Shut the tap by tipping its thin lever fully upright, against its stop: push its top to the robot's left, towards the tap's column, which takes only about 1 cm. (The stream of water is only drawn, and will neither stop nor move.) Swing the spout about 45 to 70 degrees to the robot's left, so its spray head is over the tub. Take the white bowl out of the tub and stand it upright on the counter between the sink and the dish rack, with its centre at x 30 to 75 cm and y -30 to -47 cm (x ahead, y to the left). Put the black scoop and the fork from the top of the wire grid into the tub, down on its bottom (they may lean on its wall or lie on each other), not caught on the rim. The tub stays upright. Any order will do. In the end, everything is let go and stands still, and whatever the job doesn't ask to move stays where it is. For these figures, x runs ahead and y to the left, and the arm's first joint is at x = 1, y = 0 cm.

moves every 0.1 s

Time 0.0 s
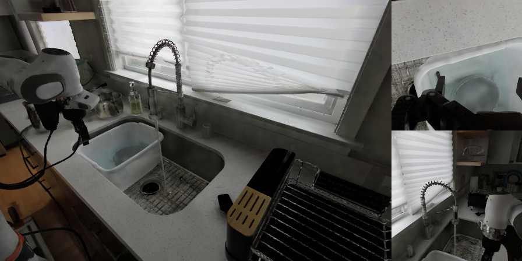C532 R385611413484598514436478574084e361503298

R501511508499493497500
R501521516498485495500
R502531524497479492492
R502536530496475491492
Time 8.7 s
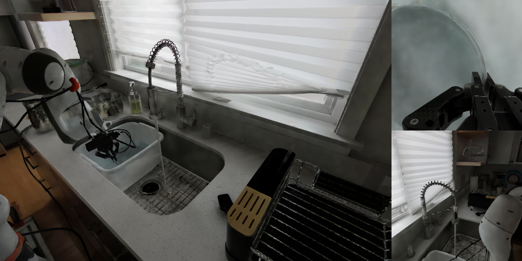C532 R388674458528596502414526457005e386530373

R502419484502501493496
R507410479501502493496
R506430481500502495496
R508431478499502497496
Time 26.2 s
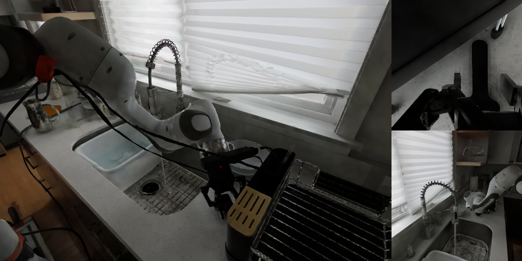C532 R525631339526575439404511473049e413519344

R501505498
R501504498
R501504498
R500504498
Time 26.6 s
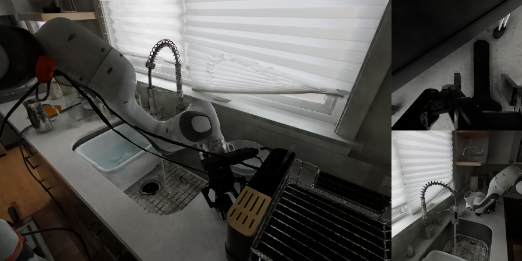C532 R526632339527575440405512472049e414519344

R499502499
hold
R498499502
R498499502
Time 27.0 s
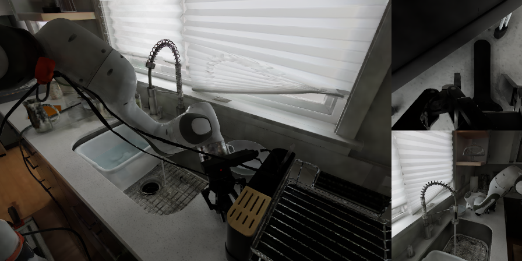C532 R526633338527575440405512472049e414519343

R498498501
R499498500
R499498499
R499498499
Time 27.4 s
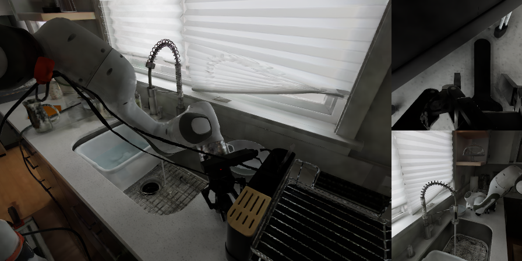C532 R526632339527576441405512472049e414518343

hold
hold
hold
hold
hold
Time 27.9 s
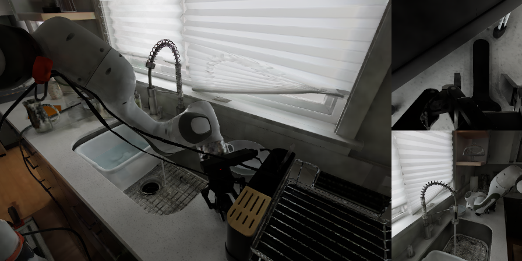C532 R526632338527576441405512472049e413518343

R500500500499500500460
R500500500499500500460
R500500500500500500460
R500500500500500500463
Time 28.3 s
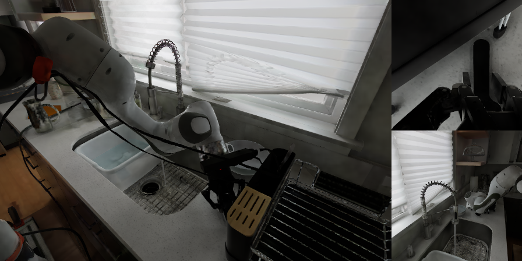C532 R526632338527576441405512471024e413518343

R500500500500500500472
R500500500500500500480
R500500500500500500480
R500500500500500500480
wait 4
R497494513
R495489526
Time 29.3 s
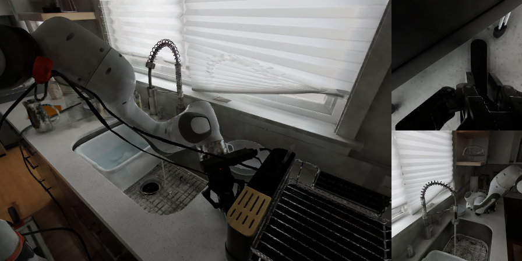C532 R525632339528576441405512471020e413518343

R483483532
R473479534501501500490
R468479529
R460481522503502501490
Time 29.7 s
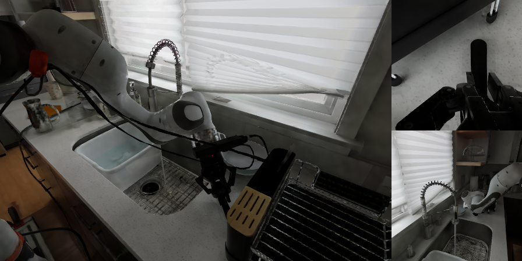C532 R520627349529576441405513470020e409515342

R454483515504502502490
R450483511505502502490
R459487507504502501490
R458487508504501501490
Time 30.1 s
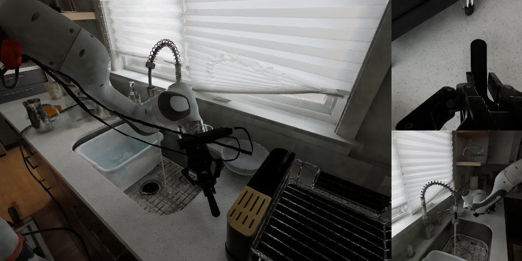C532 R509623353528578444405513471020e402510337

R456486509504501501490
R452485511504501501490
R461487509503501501490
R460487509503501501490
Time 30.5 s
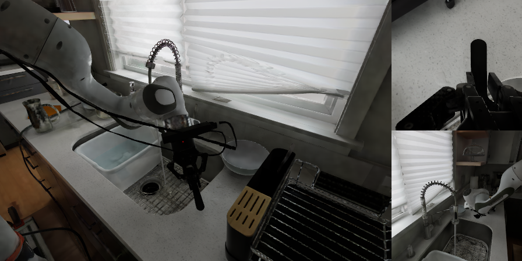C532 R497619356527580446405513471020e396506331

R458487510503501501490
R453487512504501501490
R461489510503501501490
R459489510503502501490
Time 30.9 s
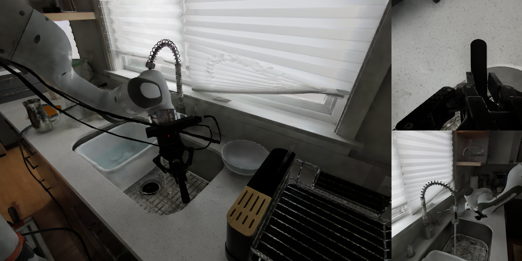C532 R487616360528581448405514471020e390504325

R457488511503502501490
R453488514503502502490
R461491512503502502490
R459491513503502502490
